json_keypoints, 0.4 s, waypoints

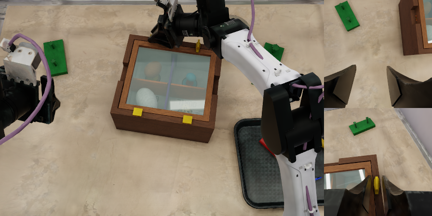R 523 23 144, 27 90 -35, 96 -29 0, 21. L 309 270 202, 74 -20 -65, -26 -97 0, 60. Camera 0 2 855, 40 0 -92, -1 -100 0
{"right": {"points": [490.4, -84.8, 185.8, 503.0, 28.9, 144.1, 542.7, 16.9, 144.1]}, "left": {"points": [220.9, 294.3, 279.3, 298.8, 231.8, 201.7, 319.7, 308.8, 201.7]}}

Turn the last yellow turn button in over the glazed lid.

{"right": {"points": [490.7, -84.7, 186.1, 512.8, 26.3, 144.7, 533.9, 19.9, 144.7]}, "left": {"points": [221.0, 294.5, 279.4, 298.7, 231.8, 201.7, 319.8, 308.9, 201.7]}}
